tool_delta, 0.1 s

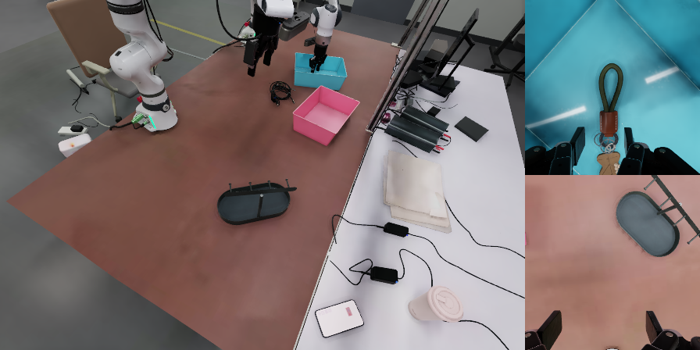R 12 380 689, -11 99 0, -51 -6 -86, 88. L 393 787 1463, 0 100 0, 77 0 64, 43. Camera 851, 5 80 60, 100 -6 0

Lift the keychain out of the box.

L499502525500500500499
